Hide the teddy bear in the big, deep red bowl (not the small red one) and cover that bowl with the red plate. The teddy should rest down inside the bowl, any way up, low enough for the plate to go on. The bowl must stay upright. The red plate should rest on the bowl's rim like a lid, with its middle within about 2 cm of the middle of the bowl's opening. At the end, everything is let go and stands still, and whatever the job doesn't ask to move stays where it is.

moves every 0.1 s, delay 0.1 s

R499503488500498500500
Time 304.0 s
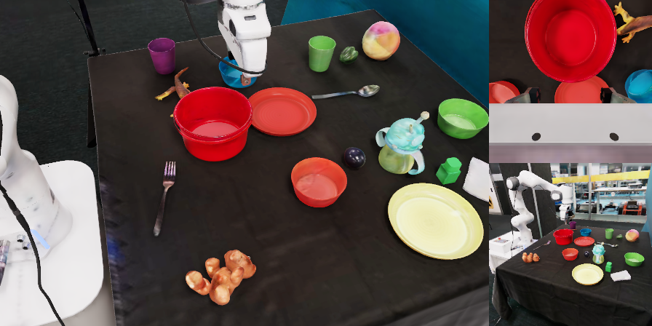C547 R498626434497600500530501405080e388546396

R498506476500495500500
R497508465500494499500
R496507465500493498500
R496508466499493498500
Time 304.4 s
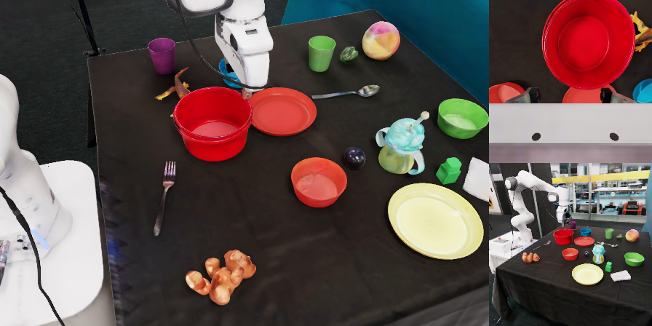C547 R497629421498600499538500408080e386546394

R498505480499496499500
R498505480500496499500
R497506475500494499500
R497509462500494499500
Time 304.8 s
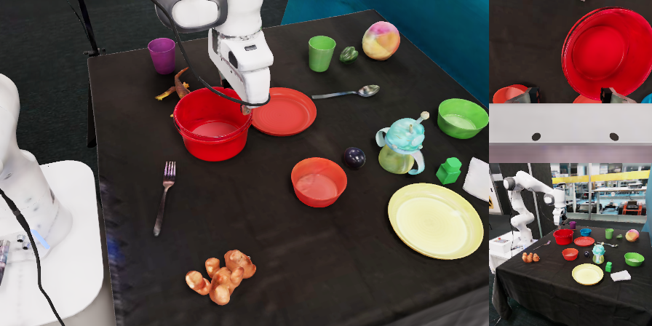C547 R496631411499600498545499411080e384545393

R498505477500496499500
R498504482499496499500
R497506475499494499500
R496509462500493499500
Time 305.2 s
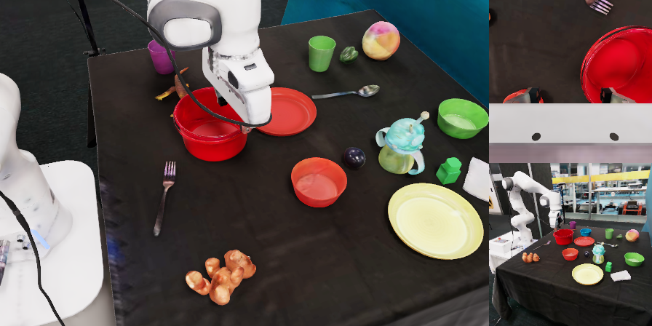C547 R495634400499600497551498414080e382545391

R498505476500496499500
R498504482500496499500
R498505476499494499500
R496509462500493499500
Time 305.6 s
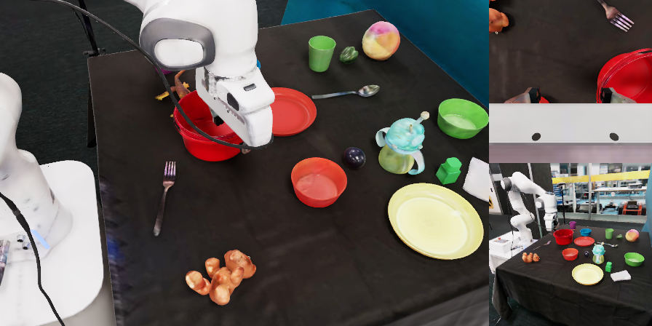C547 R494637389500600497558498418080e381545389

R497505477500496499500
R498504482500496499500
R498505476499494499500
R497509462499493499500
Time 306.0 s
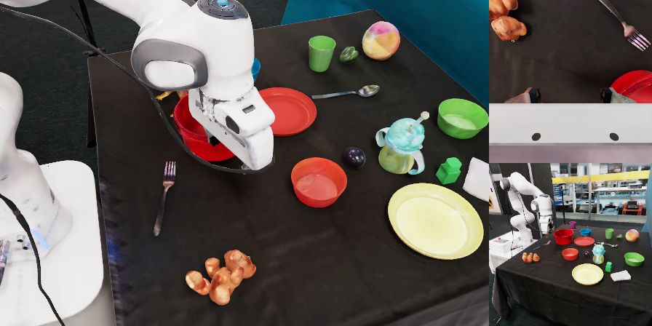C547 R493639378501600497564497423080e381545388

R498507477500496499500
R499506482500496499500
R499506475500494499500
R497509462500493499500
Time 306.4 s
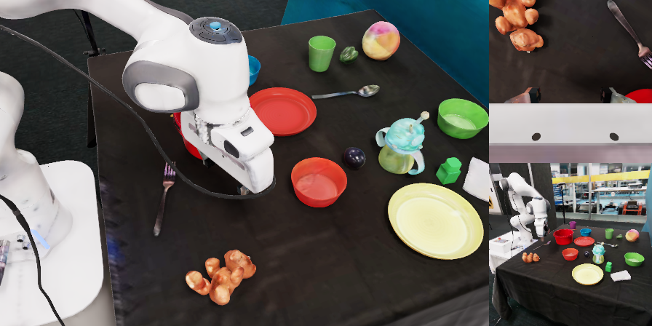C547 R492642367503600497570496428080e382545387

R499506476500496500500
R500506482499496500500
R500507476499495499500
R497510462500495499500
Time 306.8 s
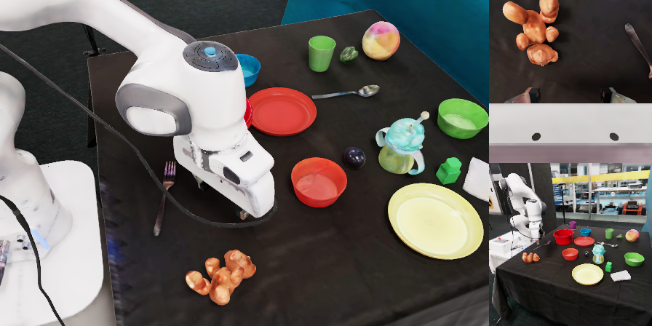C547 R491645356503600496575495434080e384546386

R498506477500497499500
R501506485500496499500
R501508485500495499500
R499511476500496500500
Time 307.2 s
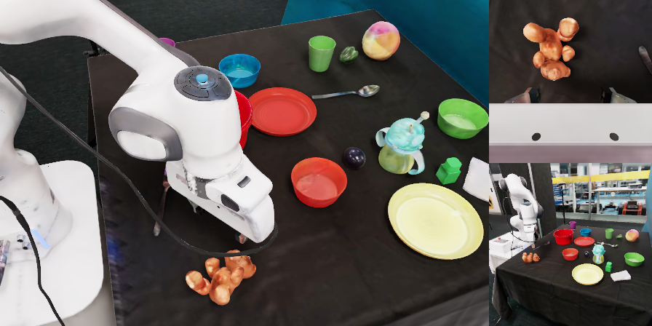C547 R490648346505600496578494438080e387546385

R500508481500496500500
R502505489500497499500
R501503493
R500505495500498499500
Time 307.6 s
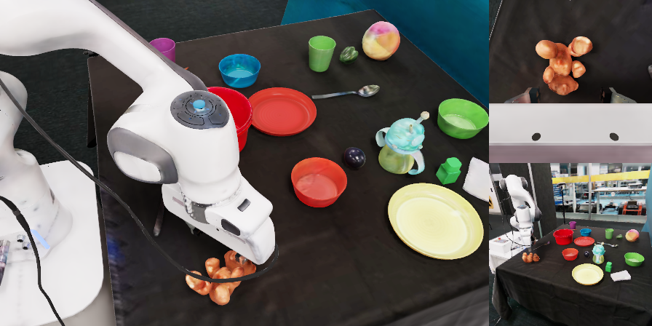C547 R490651340505600496581494441080e391546384

R500506497500497500500
R501508497500497500500
R501508496
R501506497500498499500
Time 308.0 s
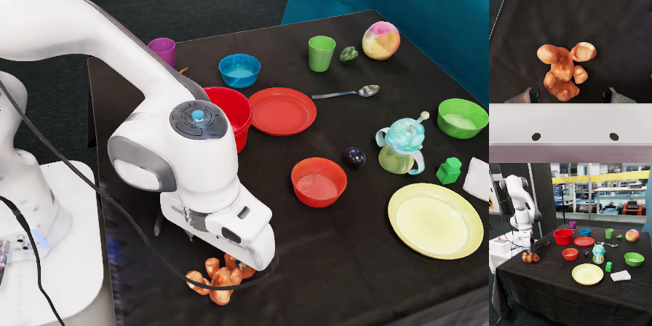C547 R490653339505600496583494444080e392547384

R501506496500497499500
R500504498
R500502499
hold
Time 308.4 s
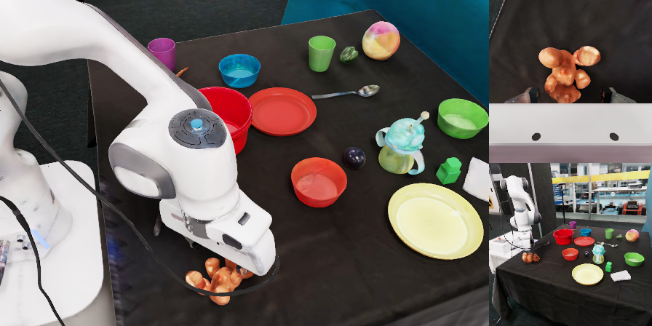C547 R490655338506600496584493446080e394547384

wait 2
R502508500
R503515500
R503520499
R502516499
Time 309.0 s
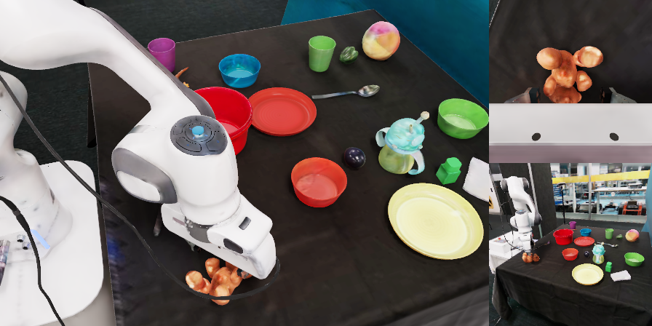C547 R490660338506600496584493447080e397548384

R501511499
R501509499
R501507499
R501506499
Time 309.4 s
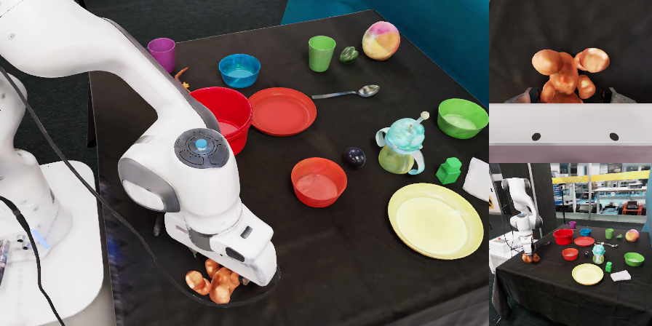C547 R491664338506600496584493446080e401549384

R501506500
R501508500
R501509500
R501505500
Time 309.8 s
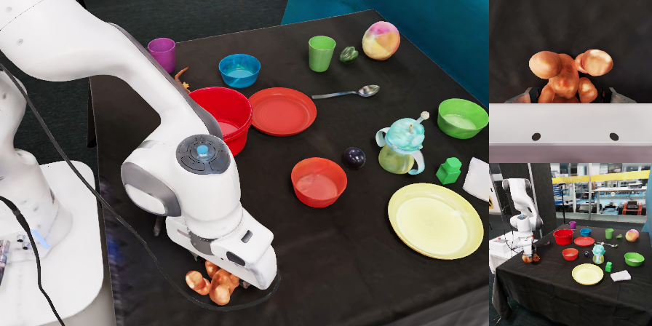C547 R491666338506600496584493446080e403549384

R500502500500500500460
R500500500500500500460
R500500500500500500460
R500500500500500500460
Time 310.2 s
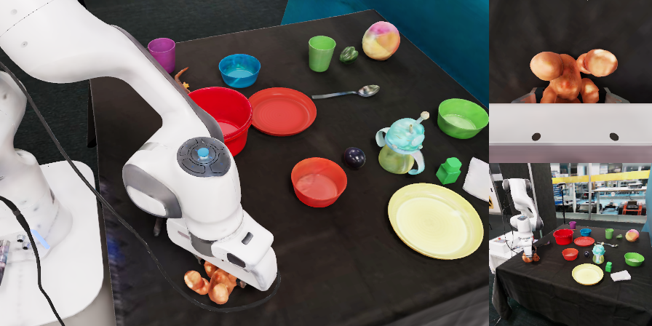C547 R491667338506600496584493446066e404549384

R500500500500500500460
hold
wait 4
R500491501
R500481502
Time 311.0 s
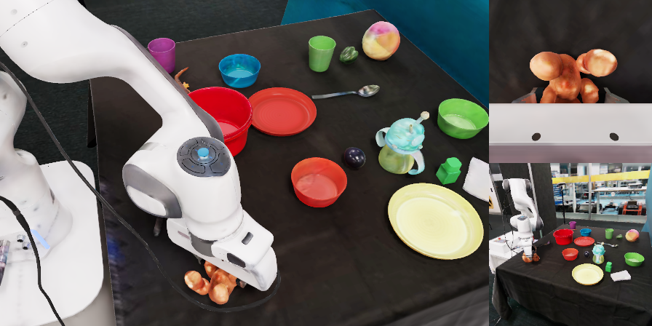C547 R491666338506600496584493447066e401549384

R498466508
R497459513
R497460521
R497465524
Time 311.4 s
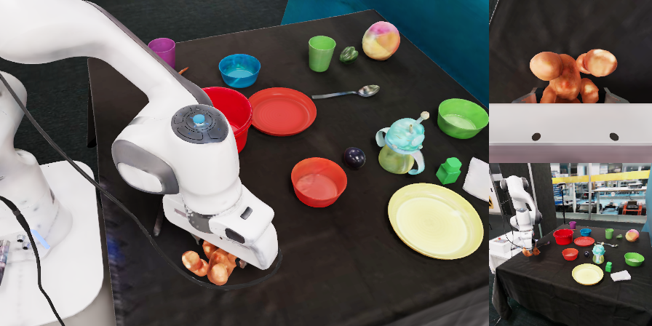C547 R491651343507600497584493447066e391547384

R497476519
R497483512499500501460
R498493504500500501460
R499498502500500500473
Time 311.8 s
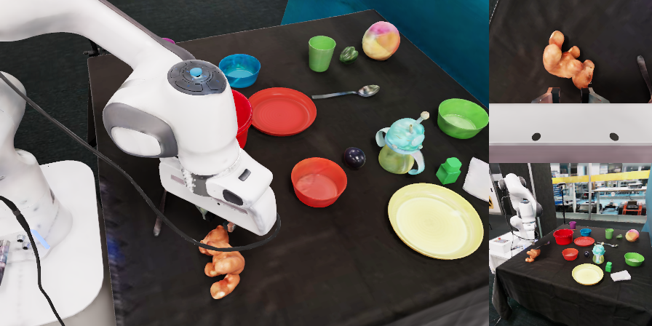C547 R490643349506600496585493447012e384546384

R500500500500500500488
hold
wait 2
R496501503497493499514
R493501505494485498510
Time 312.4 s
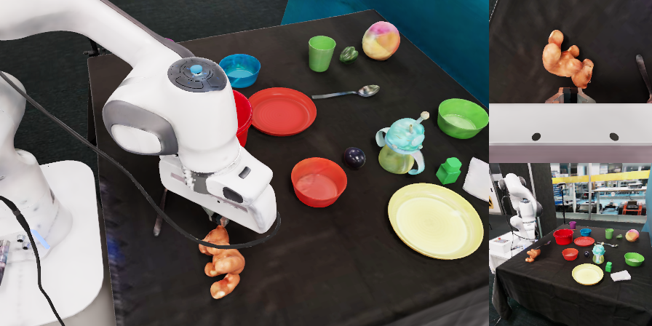C547 R490643349506600495587492451003e382546384

R488502509492483497517
R486503508492483498510
R486503508492483498516
R488503507493483497511
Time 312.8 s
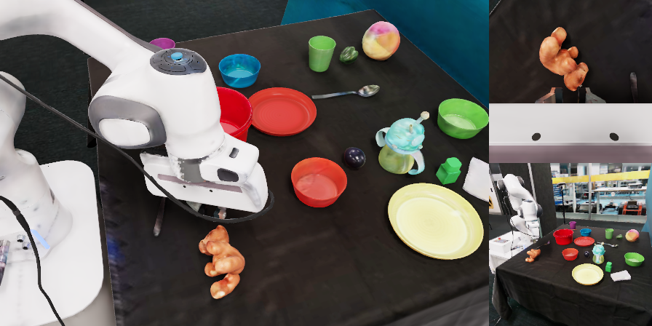C547 R485644353512598487596486477025e375546384

R489502506493483497516
R490502505492484498511
R494501502495491499505
R495501502496491498511
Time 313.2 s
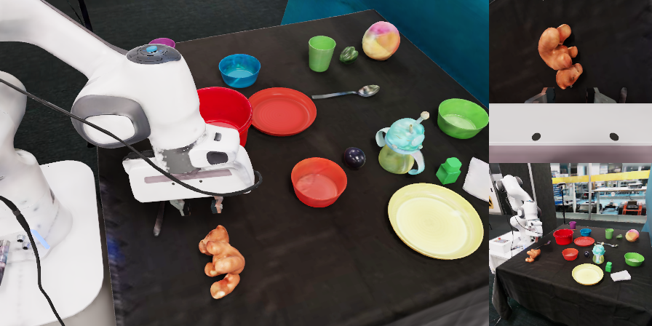C547 R481645355518596481598481499040e368546384

R496501502494487498511
R495502503495489498506
R494502502495489498511
R496500501493485498511
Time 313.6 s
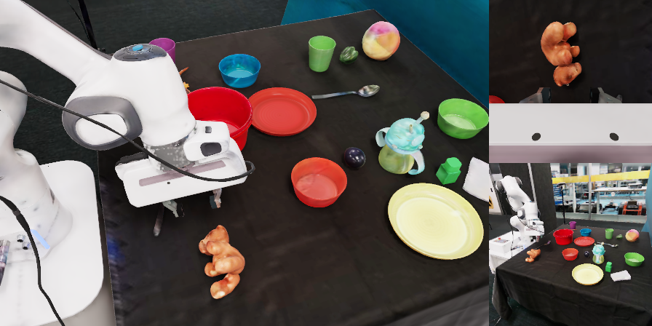C547 R480645356524595478596480518056e365547384

R495501502492483497516
R496501502493483498511
R498501500493483498513
R499501499493483498509
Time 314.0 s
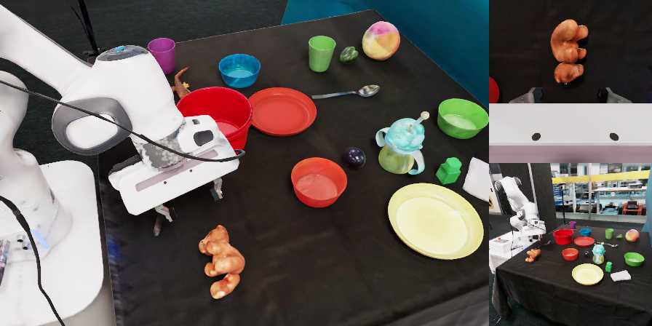C547 R479646357533591475588481544075e362547385

R498501499496490498505
R498500499
hold
hold
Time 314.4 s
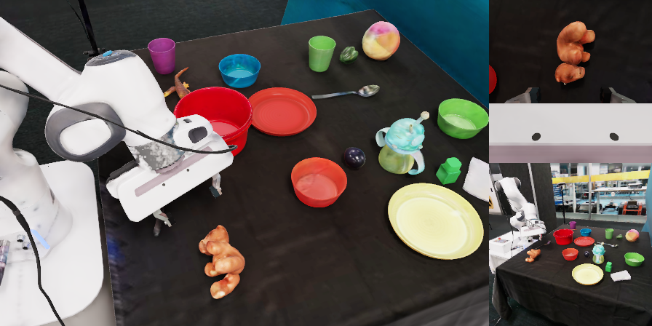C547 R479646357537590475583481553079e362547384

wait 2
R504509497
R508518494
R514529491
R515529490
